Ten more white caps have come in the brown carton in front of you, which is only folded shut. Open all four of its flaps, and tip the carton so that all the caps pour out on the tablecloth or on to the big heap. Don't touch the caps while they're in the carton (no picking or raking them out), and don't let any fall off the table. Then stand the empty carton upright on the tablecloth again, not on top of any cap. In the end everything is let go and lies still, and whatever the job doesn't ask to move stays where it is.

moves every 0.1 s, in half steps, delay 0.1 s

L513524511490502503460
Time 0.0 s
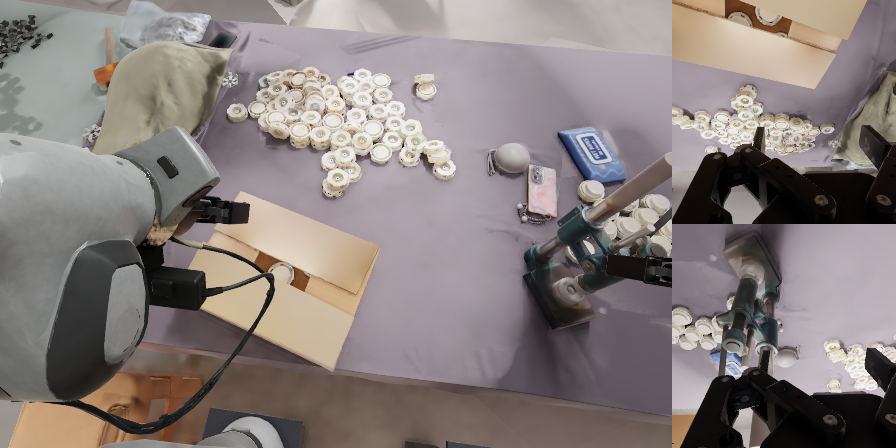C562 R600613293506590544401500513087e564566149 L447610315504588548401498512088e441563167

L526548524478506506460
L533558534474506506460
L531552534474506504460
L528554524474506504460
L524548520476506506460
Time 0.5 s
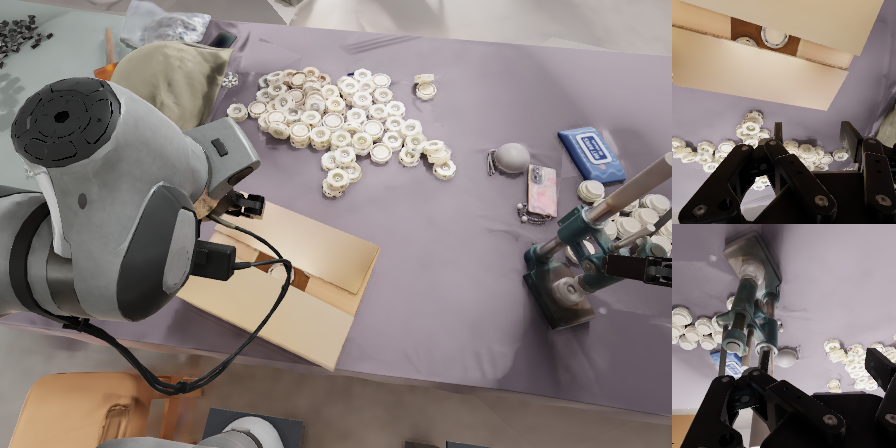C562 R600613293506590544401500513087e564566149 L454624320501596528402496518048e442551183

L524550522476506506460
L523554516472506506461
L519546515476506504470
L517548517476506506479
L517554509470506506488
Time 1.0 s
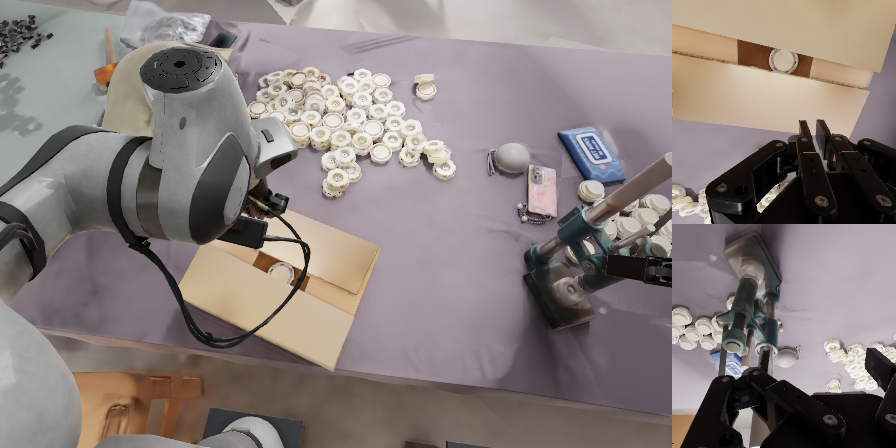C562 R600613293506590544401500513087e564566149 L459639324496600504403495525001e445541208

L515544507476504506500
L515544513476506504500
L510550499470508506500
L510542501478506504500
L511544509478506506500
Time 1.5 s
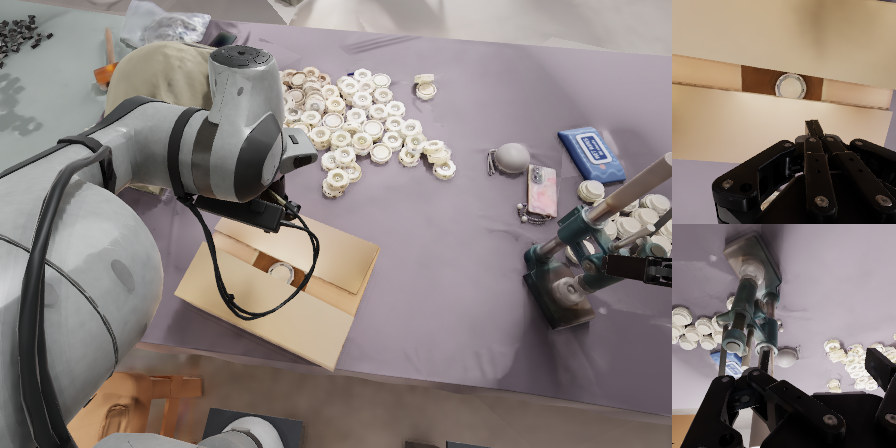C562 R600613293506590544401500513087e564566149 L462652326491598482405497532000e450540229

L503544490472506506500
L503562486463508509500
L504562498469508508500
L500534496478506506500
L495518490488504503500
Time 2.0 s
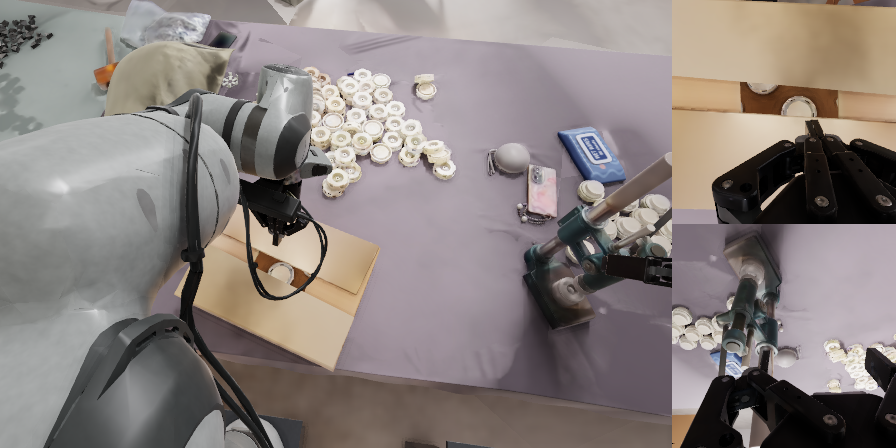C562 R600613293506590544401500513087e564566149 L463664323484590460407500537000e454542247

L495522488492502501500
L495526488492502501500
L497522492494502500500
L498516494496502502500
L498512496496500502500
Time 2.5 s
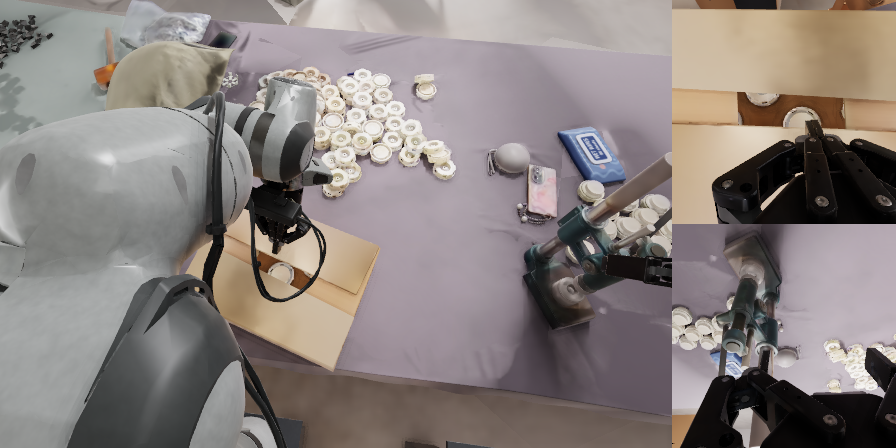C562 R600613293506590544401500513087e564566149 L462669320482587455408501539000e455544252

L498514494
L498514494496502500500
L498514494496502500500
L498510498
L498504500
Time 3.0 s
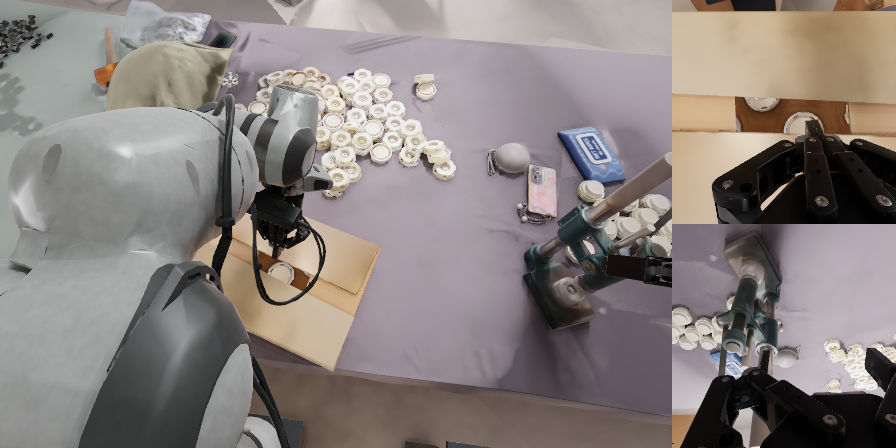C562 R600613293506590544401500513087e564566149 L461672319481586452408502540000e456545254

hold
hold
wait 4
L495524486
L488548475498498502500
L488556471
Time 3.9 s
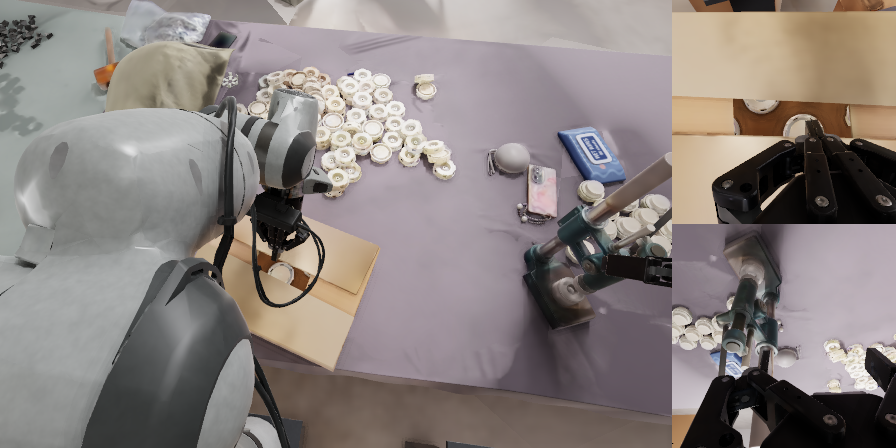C562 R600613293506590544401500513087e564566149 L460676316481585452408502539000e456545254

L490544479
L492530481
L488530475
L488492475
L488452477
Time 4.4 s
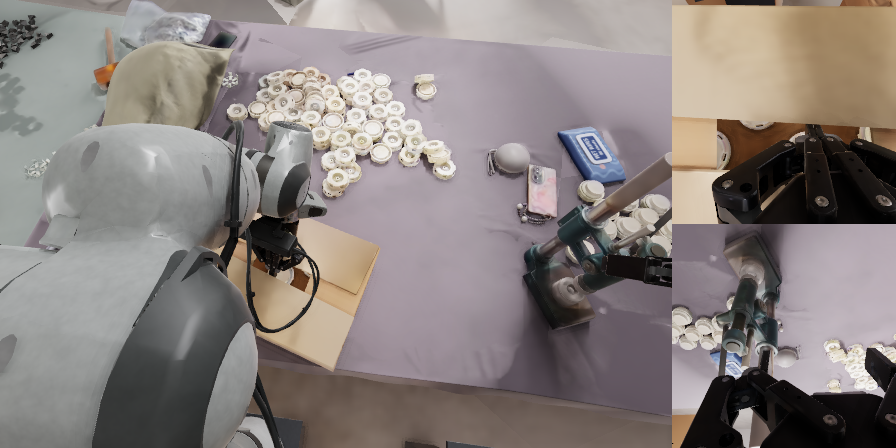C562 R600613293506590544401500513087e564566149 L457684310481585451408501539000e455544252

L483412463
L476408446
L468422430
L466430422
L466458424
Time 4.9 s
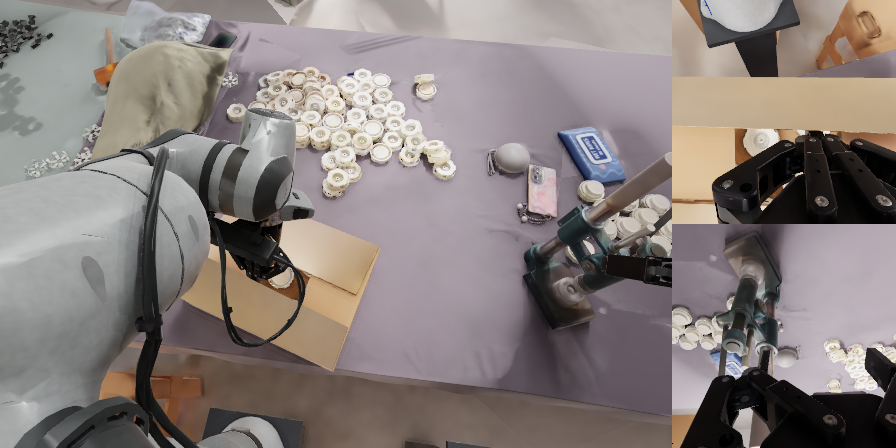C562 R600613293506590544401500513087e564566149 L450661294481585451408501539000e449540229

L471480432
L473494436
L483496459
L483506459
L478522452
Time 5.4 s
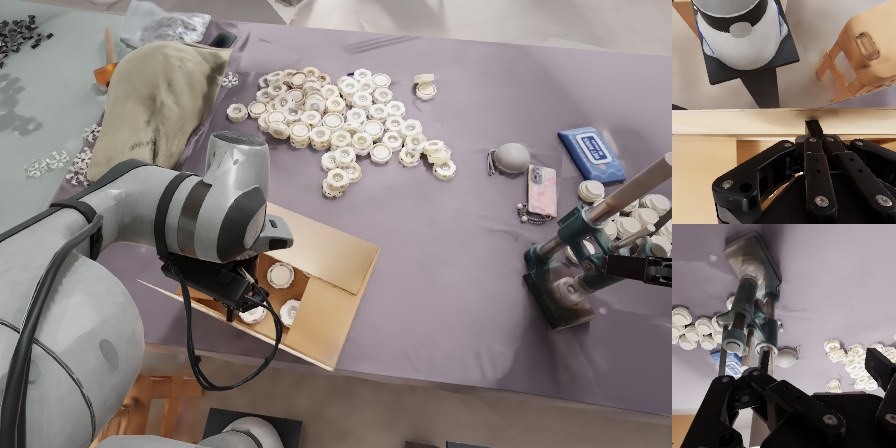C562 R600613293506590544401500513087e564566149 L445659282480585452408501539000e446540211

L473530436
L483518461
L498486502518502501500
L510462531532504503500
L520462545541504505500
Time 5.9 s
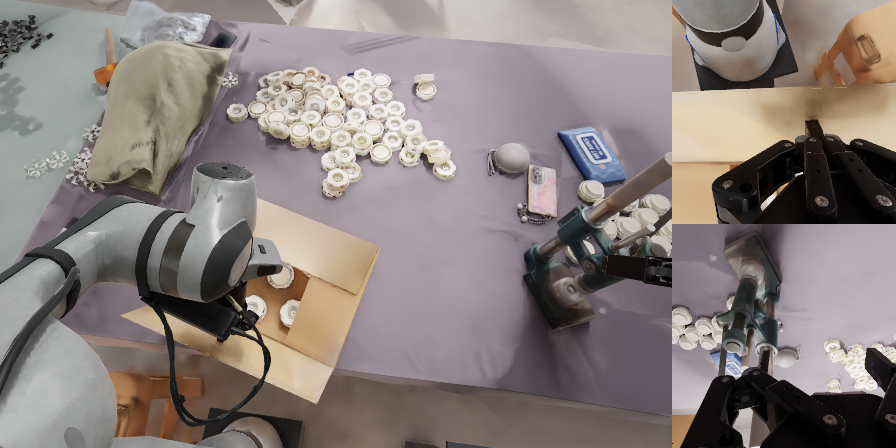C562 R600613293506590544401500513087e564566149 L442659278479590462408496540000e444543200

L524482550538504503500
L527508568534504503500
L529514568530504504500
L524514556524502504500
L522520554522502502500
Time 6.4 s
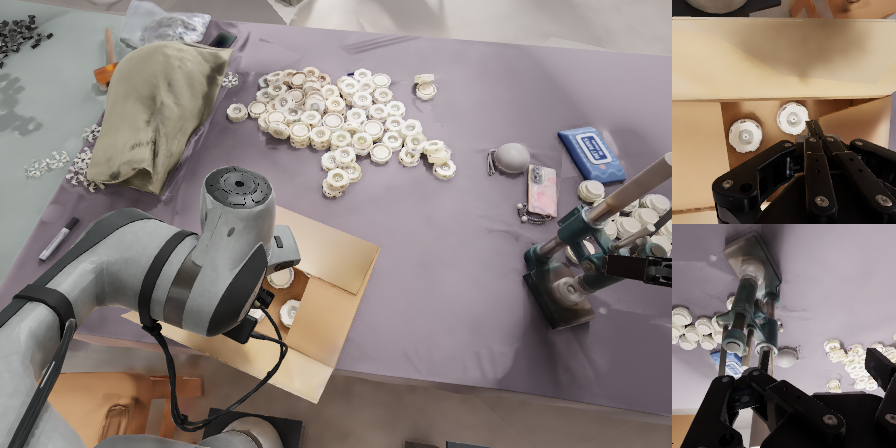C562 R600613293506590544401500513087e564566149 L449659294475597493410480539000e444546191

L523526560524502502500
L525532558526502504500
L522540554526502504500
L520544553526504504500
L516546547524504502500
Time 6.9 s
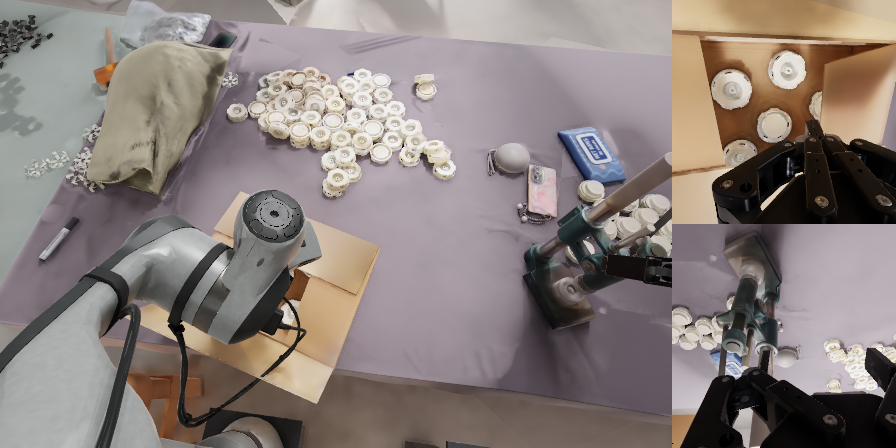C562 R600613293506590544401500513087e564566149 L455668308473595516412469535000e449542201

L515552539520502502500
L513556533518500503500
L510558523510500501500
L507550515
L503542512
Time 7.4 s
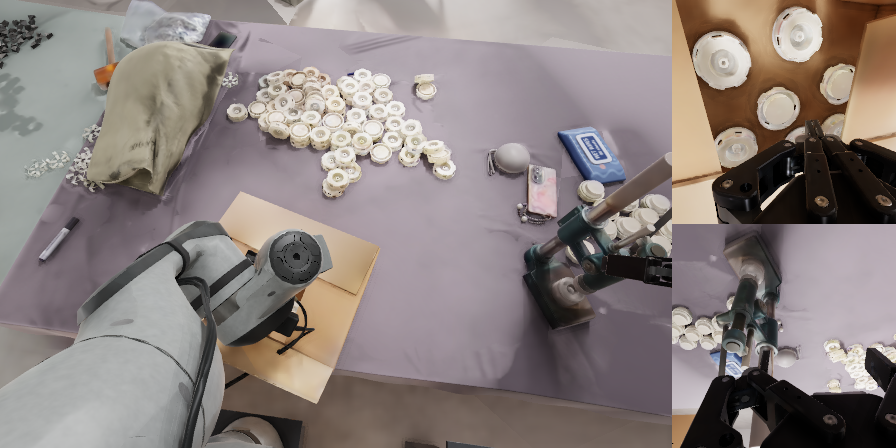C562 R600613293506590544401500513087e564566149 L457680313472593525412465533000e456539217

L505542510
L512526523506500498500
L517504543514500495500
L515472539512500495500
L512456523506500498500e493498460
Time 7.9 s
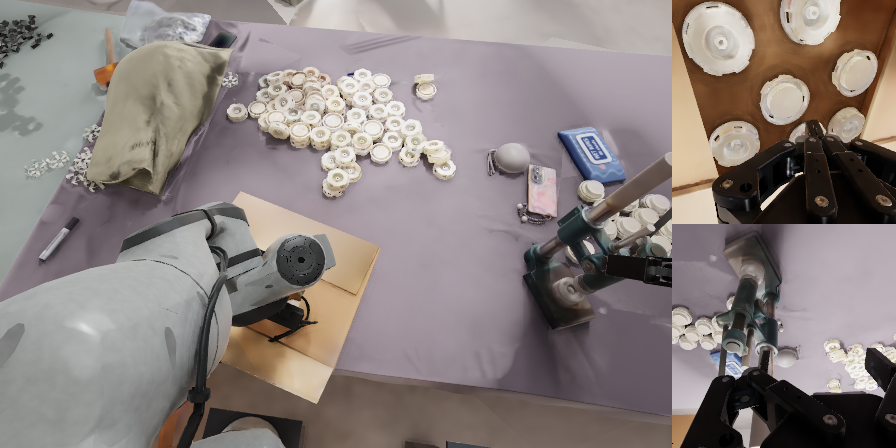C562 R600613293506590544401500513087e564566149 L460683320474591531411465530000e456539225

L514420531e488498427
L519402541
L529408560
L532422572
L532452574
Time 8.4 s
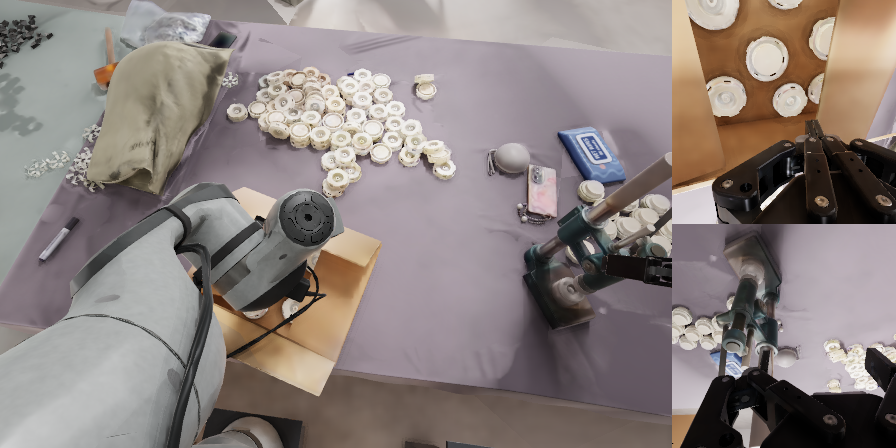C562 R600613293506590544401500513087e564566149 L465662331474591533412464530000e454539217

L529470566
L529482562
L521488538
L521502542
L526512550
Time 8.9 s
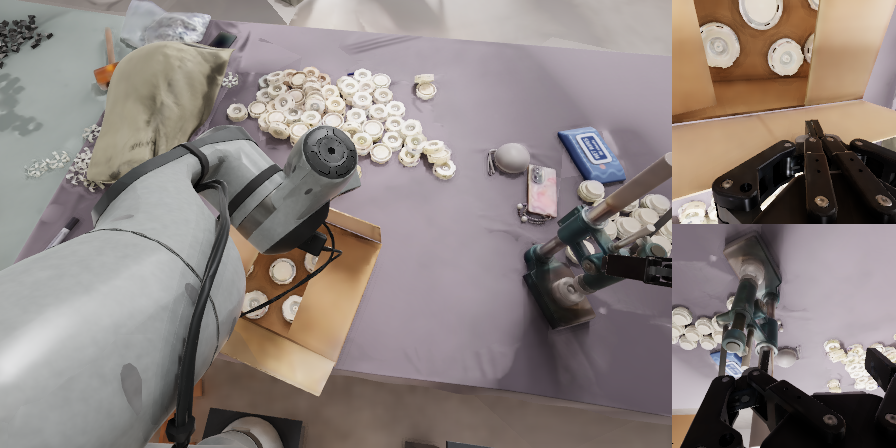C562 R600613293506590544401500513087e564566149 L470657345474591532411464530000e455539228

L534516572
L522512548
L515516537
L514526531
L519536543
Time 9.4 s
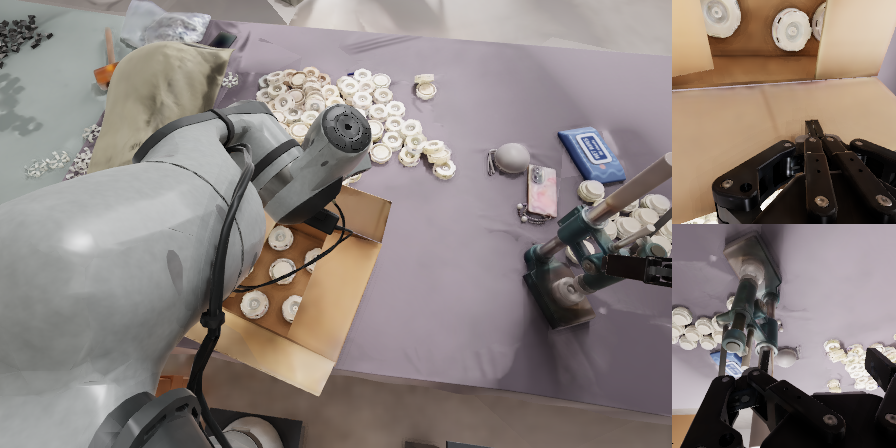C562 R600613293506590544401500513087e564566149 L477662357474591532411465530000e455541242

L515532539
L512516527
L504484506
L497460490
L495464486
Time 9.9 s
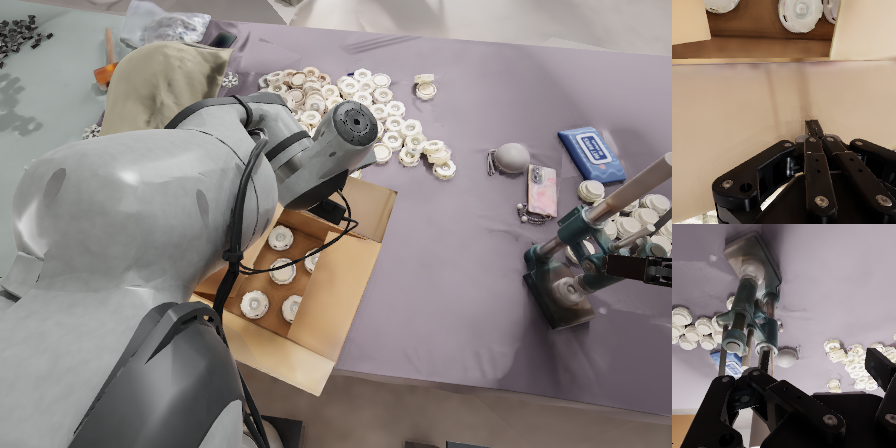C562 R600613293506590544401500513087e564566149 L478662361474591532411464530000e456543249

L499488490
L504510500
L502506504
hold
hold
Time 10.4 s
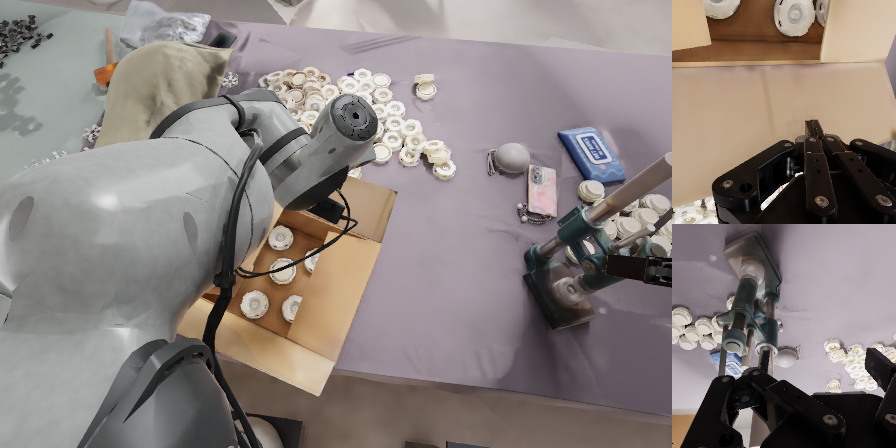C562 R600613293506590544401500513087e564566149 L477660360474591532411464530000e455542244

hold
L477492488495506490540
L452486474490512481540
L448484474492510481540
L465488459495508492540
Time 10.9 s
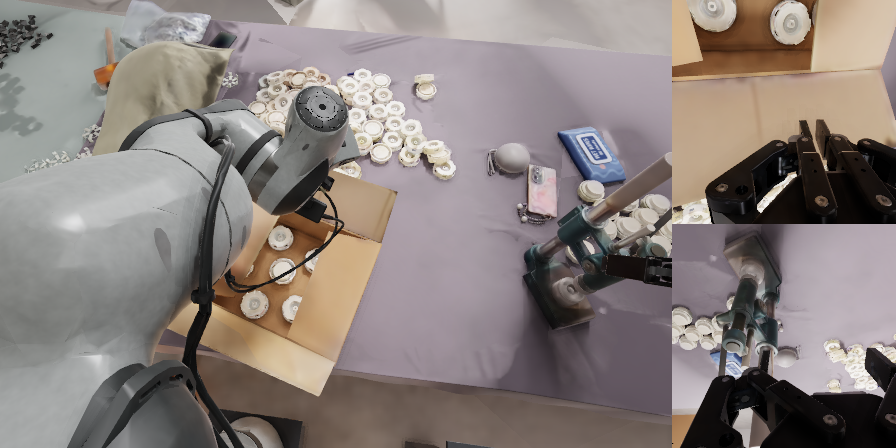C562 R600613293506590544401500513087e564566149 L469658356485594529411474537024e454540237

L482492447492506501540
L467486438492504503540
L458506447493500513540
L460534455492496523540
L472538472496494522533
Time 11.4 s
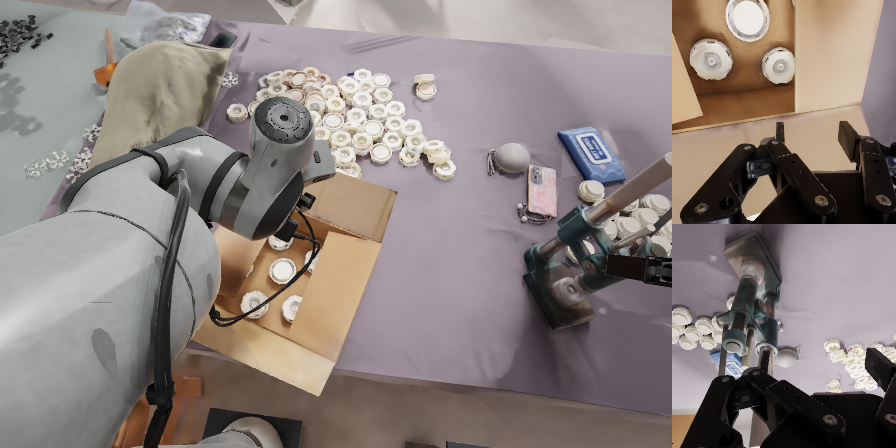C562 R600613293506590544401500513087e564566149 L461660343477595523413469539063e454539230

L473540492497494518525
L468550497498494520516
L470560500498494520507
L475554510499498512500
L473548510
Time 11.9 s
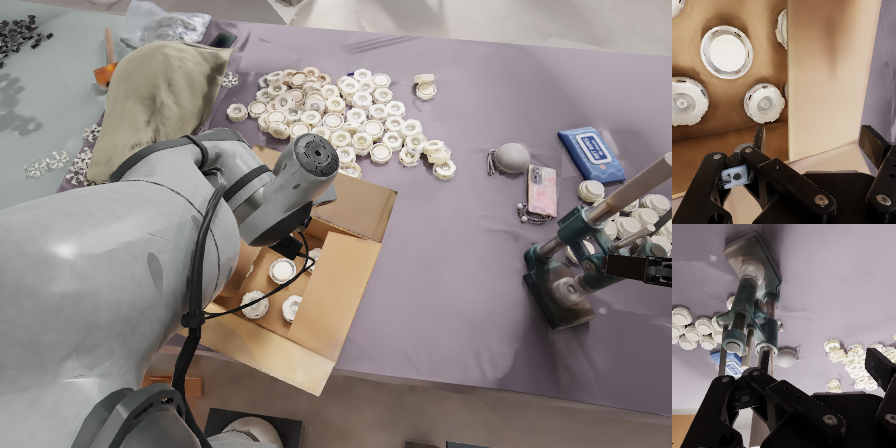C562 R600613293506590544401500513087e563568147 L454672341461590519418457537088e454540239

R480488481503502492500 L477544510
R461476463505504486500 L485538509
R456478455505506484500 L491520509
R455486463506508479500 L489522509
R448490476510510471500 L487532509
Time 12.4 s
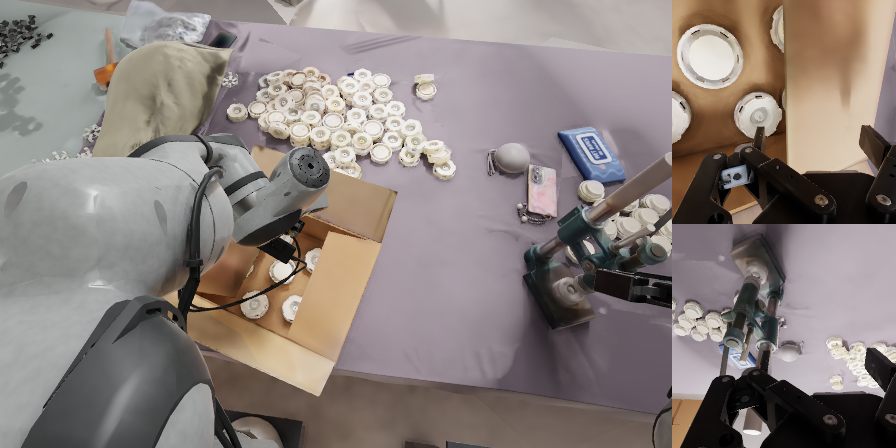C562 R591608286520585548402513517087e559581139 L449681343461590519418457537088e451543248

R458494481508508477500 L490528507
R457500485509510481500 L483510511
R445500494507510481500 L473492514
R439498495508510477500 L473492512
R443504494507510481500 L484488505500500498500
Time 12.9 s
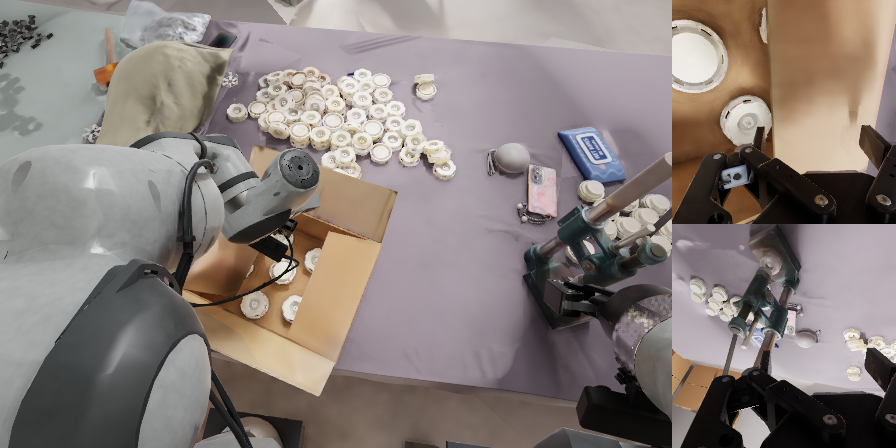C562 R579607283540576551408530527087e556591135 L444683346461590519417457536088e450543251

R440510503505510484500e504494502 L494480502500500494500
R426512508505512482500e499476508 L492472503499500492500
R452506504503508490500 L492482501
R458508507501508492500 L492484497497502488500
R449514514499510492500 L492482495494504480500
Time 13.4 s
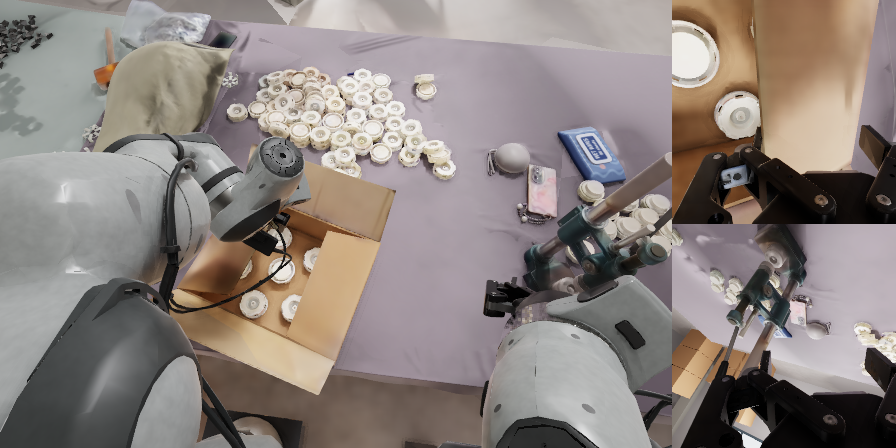C562 R566609284552569550415539534087e553590136 L444679346466592518415462537088e450542247

R427518520499512490500 L488470495496504476500
R457510513500508494500 L491482493497502486500
R459512515498508496500 L496486496497502486500
R447522516498508498500 L492484499496502480500
R428526524496510496500 L484474499496502476500
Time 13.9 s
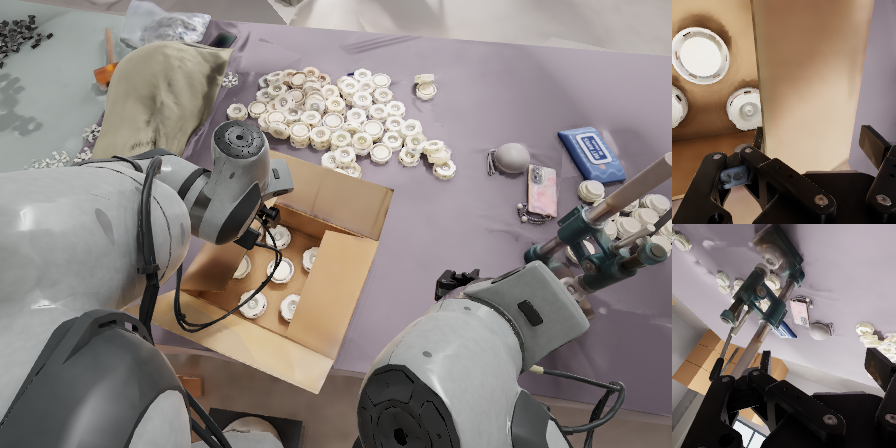C562 R551614287559566546420544540087e545584142 L441673346483597516411478540088e450541242

R459512519496508496500 L488482497497502484500
R461516519494508500500 L490488499497502484500
R449524518492508503500 L488484503496500480500
R432530525490510503500 L480478502496500476500
R460516523494508500500 L486484501497502486500
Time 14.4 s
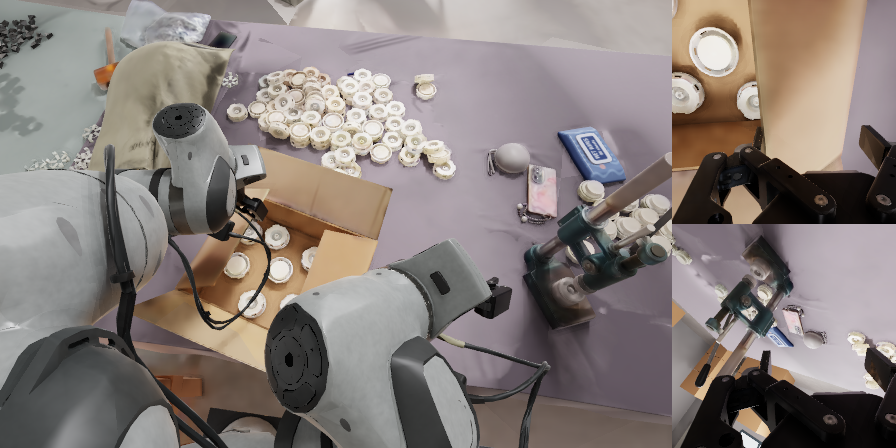C562 R538619293563568537423547544087e536575153 L437668345500599513409495540088e449540239

R462518523492506503500 L488490501497502484500
R451528520490506507500 L486488503496500480500
R434534527487510507500 L476482504496502476500
R462518527490508505500 L482488503497502486500
R462520525488506505500 L486494505497500484500
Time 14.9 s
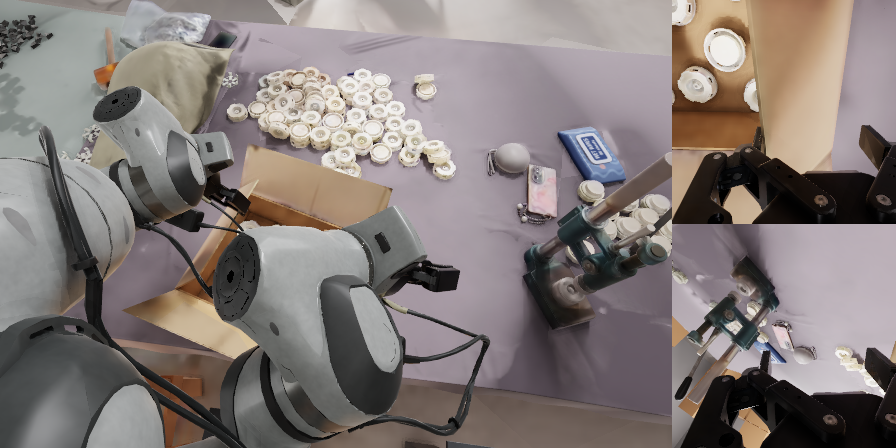C562 R526625300562574527424547544087e527567170 L433665346516598510409511541088e446541240

R451530520485506509500 L482494505498500480500
R438536529481508512500 L470488506498500476500
R464520529489506507500 L480492504497500486500
R464522523487506507500 L487494507497500484500
R451534518483506509500 L481494508496500480500
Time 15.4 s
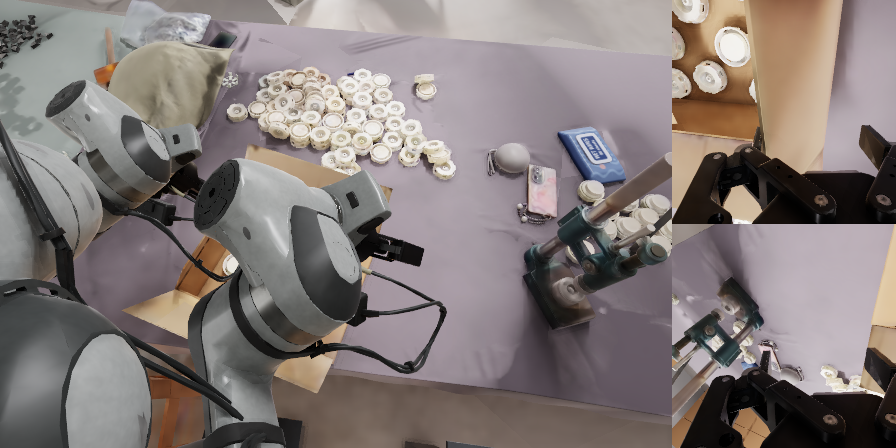C562 R515633304557581514422547542087e522562188 L429663347532594508412526540088e442542245

R443538535479508514500 L467492509496500474500
R451536544477508516500 L465496509496498474500
R446538532475506516500 L469498512496498472500
R454532524479506512500 L471500510496500476500
R458534529481504510500 L467500511496500476500
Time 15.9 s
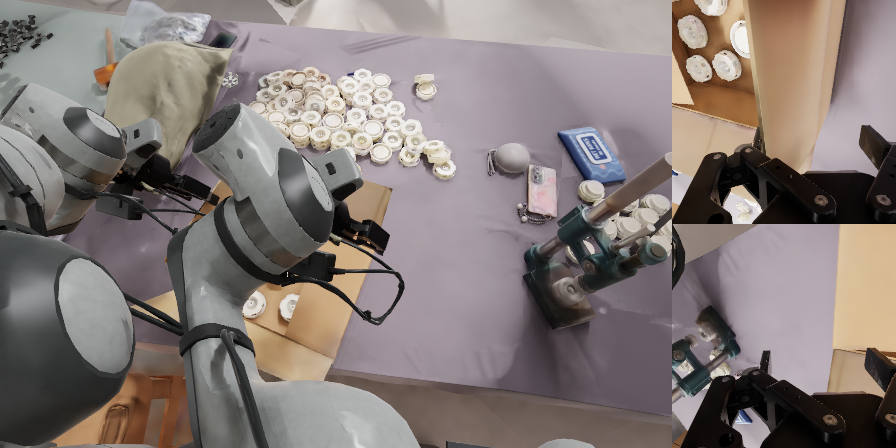C562 R503642313546589494419545538087e517562208 L420662348552585505420547537088e436546253

R454540530479504512500 L467504511494498474500
R460534525483504509500 L468504506496498478500
R464534531492502505500 L482502505499500490500
R458540527 L502498504
R460542523 L506498502
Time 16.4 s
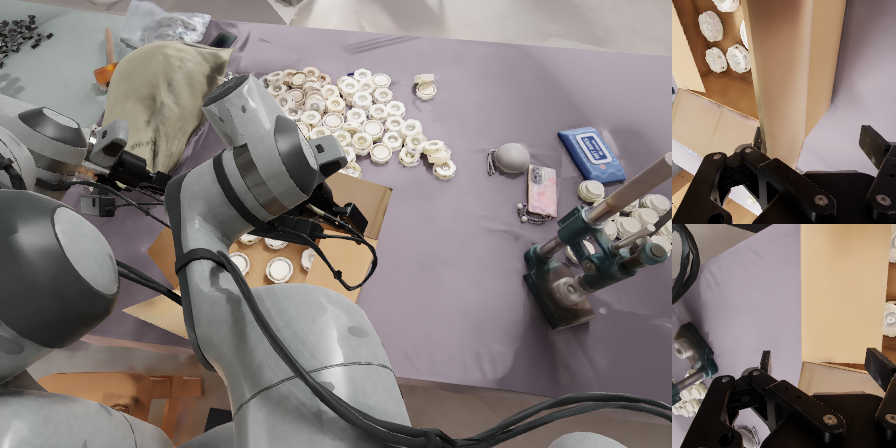C562 R493652319542590485417544535087e512569222 L416662350562579504426557535088e430550260

R470548528
R474540528
R479532520
R485532513
R489528509
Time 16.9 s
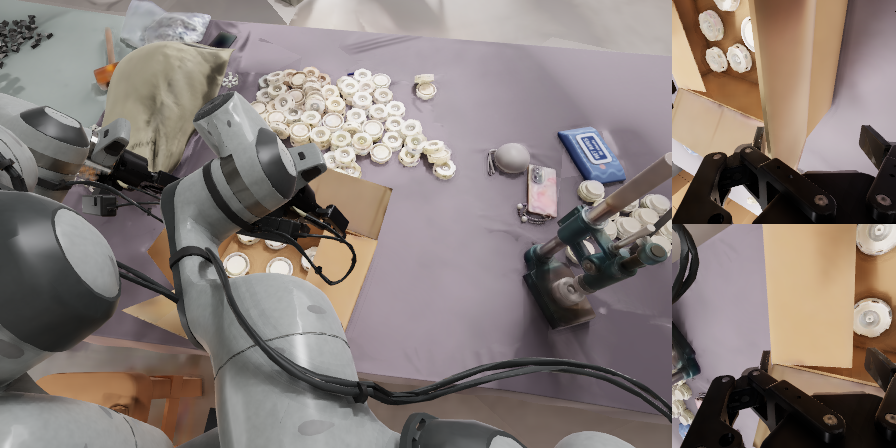C562 R488662324542590485417544535087e507577227 L416663350562579504425557535088e430550260

R491528511
R495522510
R496516504
R500514502
R500516502
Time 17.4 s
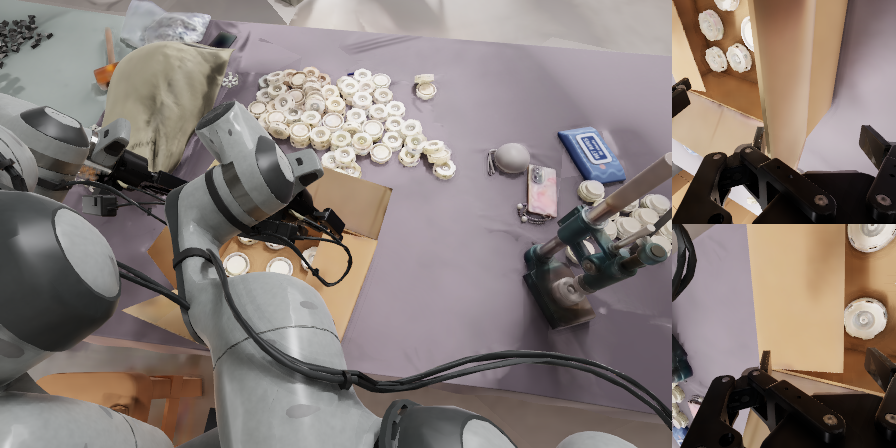C562 R488666325541590485417544535087e506579229 L416663350562579504425557535088e430550260

R502518502
R502516502
R502514502
R500508502
R498504500
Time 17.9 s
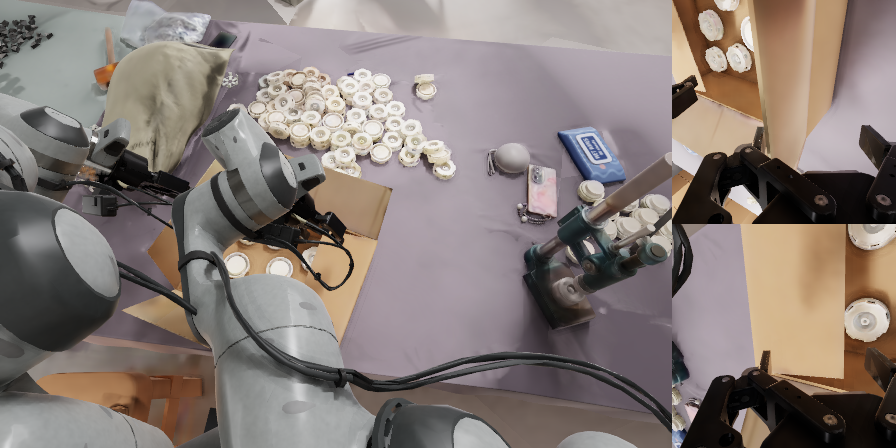C562 R488670326542590485417544535087e505581229 L416663350562579504425557535088e430550260

hold
hold
R500524502498498500500
R500546502498496500500
R508554501
R514544497
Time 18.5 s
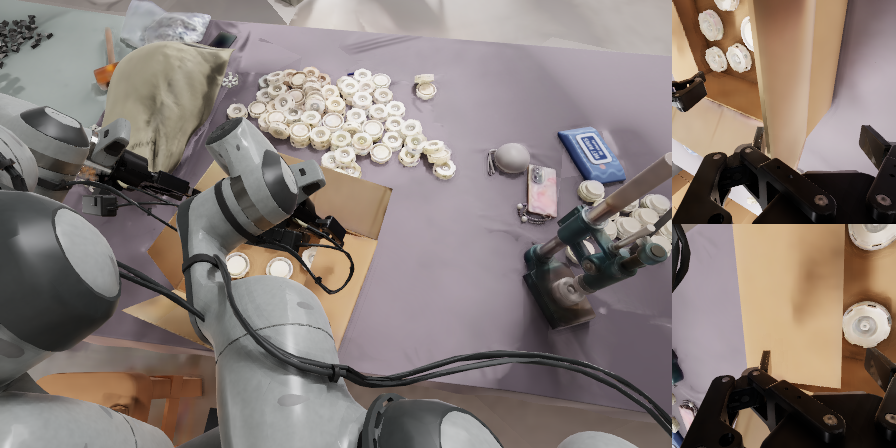C562 R489677326542589485417545533087e504583229 L416663350562579504425557535088e430550260

R515532493
R517534493
R527520488
R539504485
R529472486505498508500
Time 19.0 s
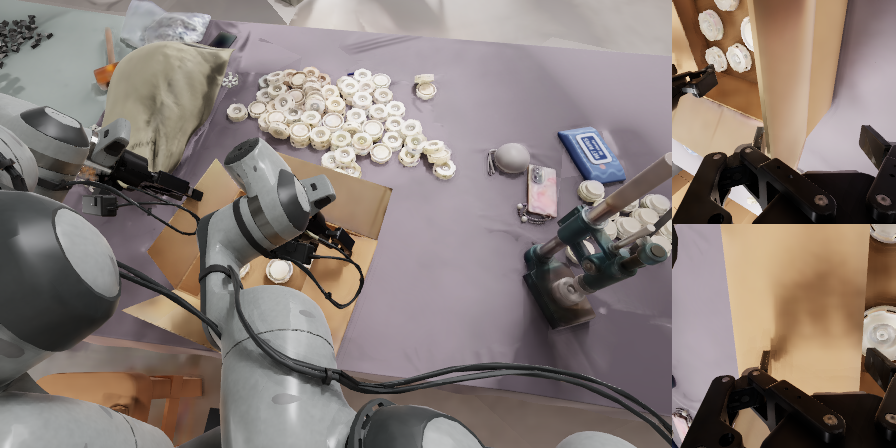C562 R496683323541590485417544533087e505580224 L416663350562579504425557535088e430550260

R513454487509496515500
R507448483516496523500
R510454479520496529500
R518460477523496532500
R522462474523498532500
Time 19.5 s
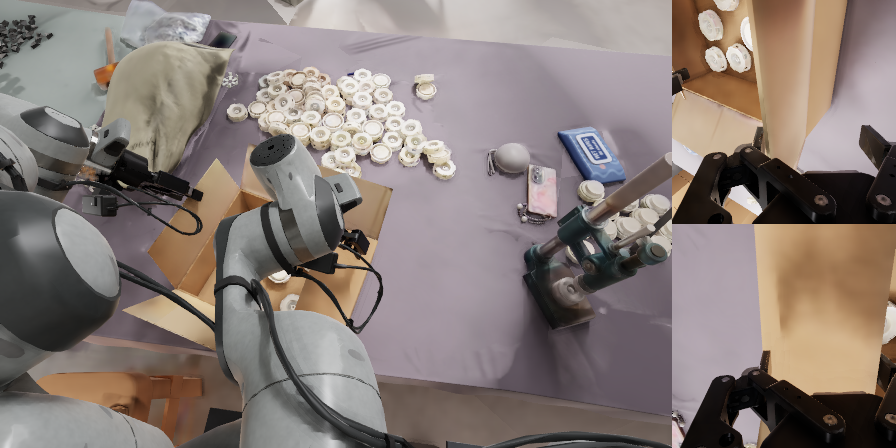C562 R498670320520598502408518536087e515565210 L416663350562579504425557535088e430550260

R528464474523498532500
R530468472525498532500
R534472467525500532500
R538476467523500532500
R542480469523500532500
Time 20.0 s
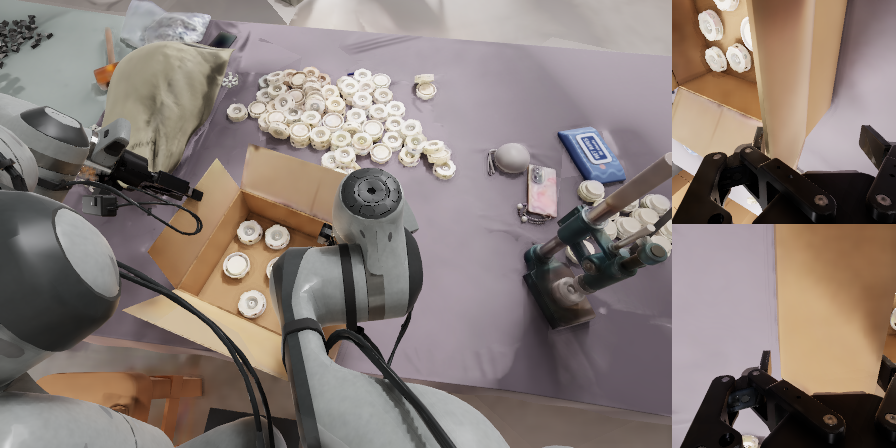C562 R505663315494598521408486536087e532552196 L416663350562579504425557535088e430550260

R542484469523500532500
R540492469522500530500
R532496471518502525500
R527498480514502521500
R513498491507500511500
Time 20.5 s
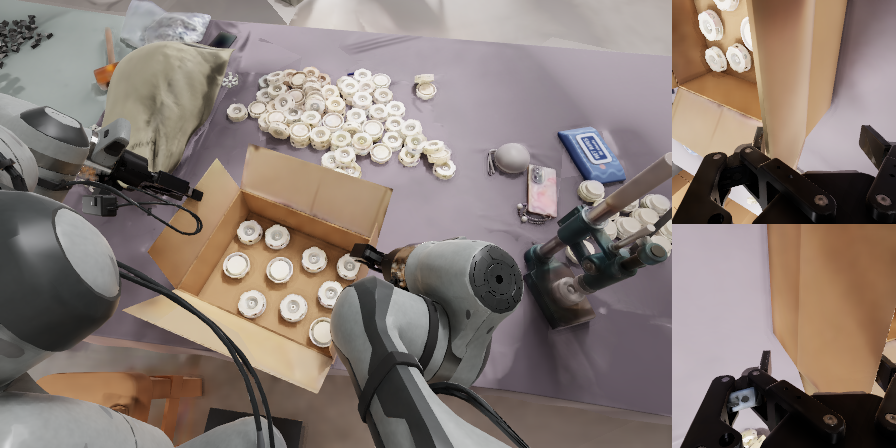C562 R514660308472588537415459533087e547547187 L416663350562579504425557535088e430550260

R511502493507500510500
R511502491507500510500
R515504487507500511500
R513504489507500510500
R510500493507502508500
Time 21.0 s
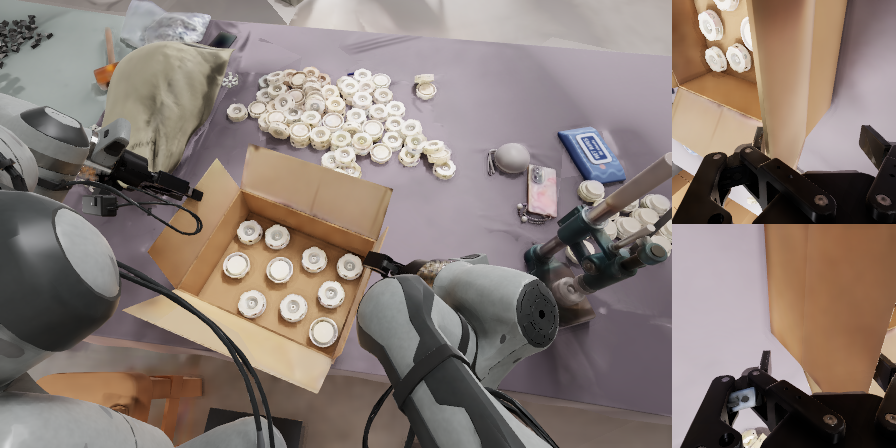C562 R518661306464583543419449530087e551546185 L416663350562579504425557535088e430550260

R511502491507502508500e501504486
R511500491507500508500
R508500493504500506500
hold
hold
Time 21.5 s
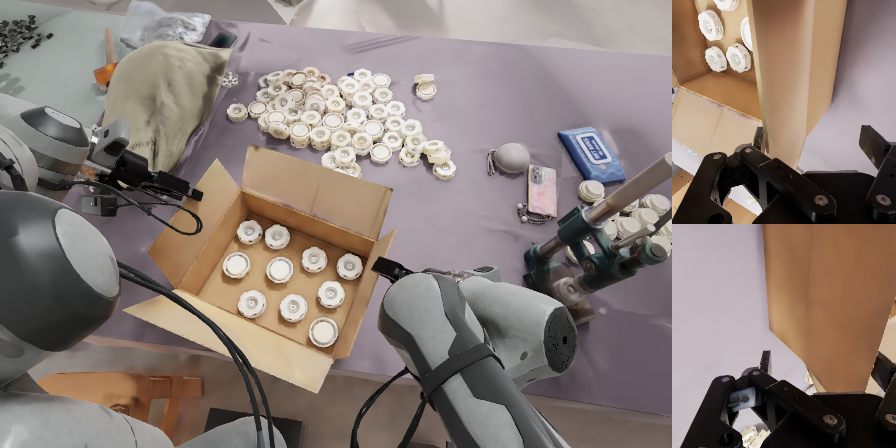C562 R520661305461580546422445529087e552546183 L416663350562579504425557535088e430550260

hold
hold
R500500500500500500460 L494500498500498500460
R500500500500500500460 L488500497500496500460
R500502500500500500460 L484502495498494500460
R500502500500500500460 L490502497498496500460
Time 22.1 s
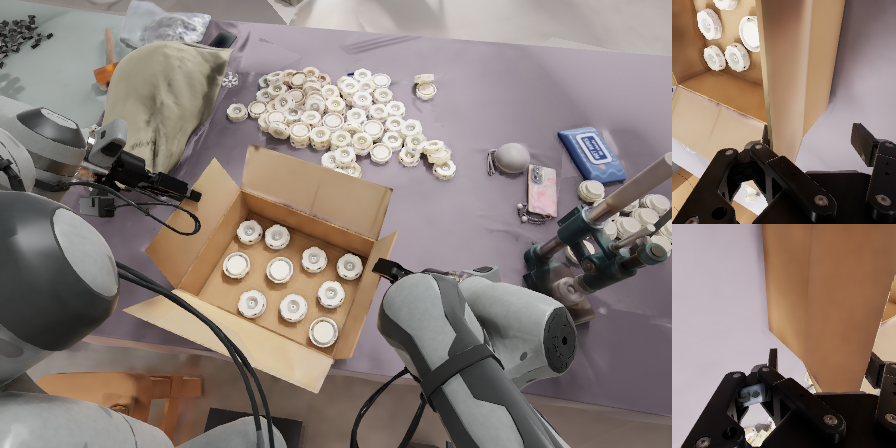C562 R519661305461580546422445529066e552546183 L413663349561579505425557533066e430550259

R500502500500500500460 L498500500500498500460
R500500500500500500460 L500500500500500500460
R500500500500500500460 L500500500500500500460
R500500500500500500462 L500500500500500500461
R500502500500500500471 L500500500500500500470
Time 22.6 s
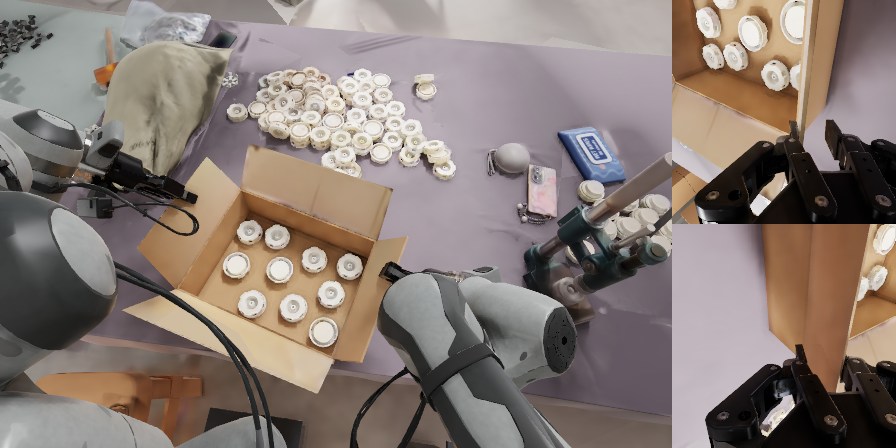C562 R519661305461580546422445529020e552546183 L413663349561579505424557532021e430550259

R498502500500500500480 L502500500500500500479
R498502500500500500490 L500502500500500500488
R498500500500500500495 L500502500
hold
Re507496508
